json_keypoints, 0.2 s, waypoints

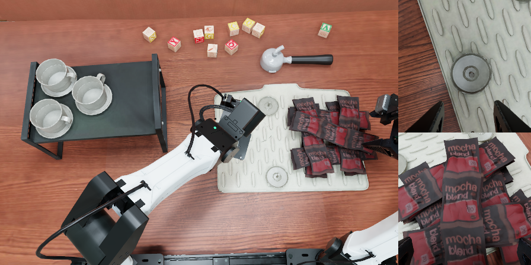R 300 -370 138, 26 58 -77, 91 -41 -1, 83. L 304 -22 105, 39 -14 -91, -33 -94 0, 39. Camera 25 36 895, 35 2 -94, -3 -100 -3
{"right": {"points": [269.4, -439.7, 230.5, 253.5, -348.3, 138.7, 346.9, -390.9, 137.6]}, "left": {"points": [258.0, -6.1, 214.5, 294.8, -50.2, 105.2, 314.0, 5.3, 105.0]}}

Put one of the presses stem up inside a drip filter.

{"right": {"points": [269.4, -439.8, 230.6, 253.9, -348.6, 138.7, 346.6, -390.8, 137.7]}, "left": {"points": [259.6, -8.5, 203.0, 294.0, -50.8, 92.2, 313.3, 3.8, 92.5]}}
